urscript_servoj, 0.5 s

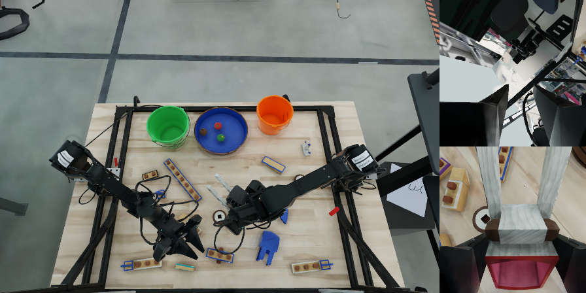R joints 22 110 81 -42 23 54, -92 -38 102, 26 42 -87, 80 -59 -4, 60. L joints -30 95 33 65 9 139, -251 84 216, -64 -77 3, 56 -50 -66, 30. Camera -297 9 1021, 43 1 -90, -1 -100 -2
servoj([0.3880, 1.9216, 1.4106, -0.7372, 0.3996, 0.9500]) # right
rq_move(63) # right
servoj([-0.5193, 1.6605, 0.5698, 1.1277, 0.1640, 2.4175]) # left
rq_move(159) # left

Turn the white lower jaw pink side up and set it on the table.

servoj([0.1679, 2.1628, 1.6144, -1.0772, -0.0866, 0.9419]) # right
rq_move(112) # right
rq_move(156) # left
